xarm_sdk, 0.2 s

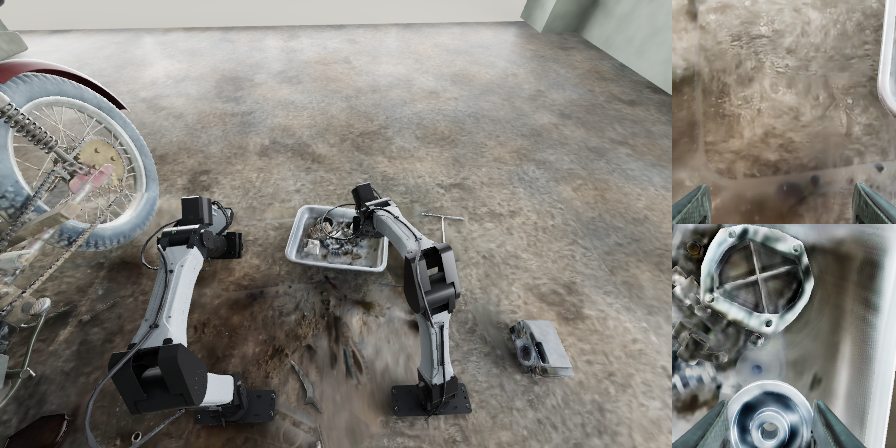R 485 -127 107, 41 -4 -91, -7 -100 1, 37. L 357 283 228, 52 -1 -86, -1 -100 1, 63. Camera -101 -7 892, 62 -2 -78, -3 -100 -1
right.set_servo_cartesian([485.3, -127.5, 106.6, 179.4, -24.2, -3.5])
right.set_gripper_position(320)
left.set_servo_cartesian([357.4, 282.5, 227.7, 179.7, -31.2, -0.2])
left.set_gripper_position(545)

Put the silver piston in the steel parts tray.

right.set_servo_cartesian([462.7, -112.5, 77.7, 179.5, -22.5, -5.5])
right.set_gripper_position(0)
left.set_servo_cartesian([357.6, 282.5, 228.0, 179.6, -31.3, -0.2])
left.set_gripper_position(543)
